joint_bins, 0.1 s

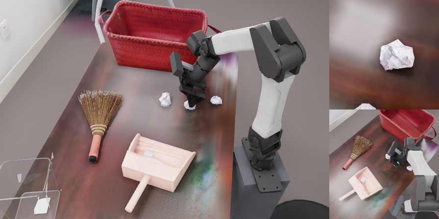R joints -65 96 60 -38 -27 -61, 176 -276 34, 51 -2 -86, 0 -100 2, 73. Camera 358 516 837, -8 -68 -73, -99 11 0

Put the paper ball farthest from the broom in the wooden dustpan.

128 128 128 128 128 128 251
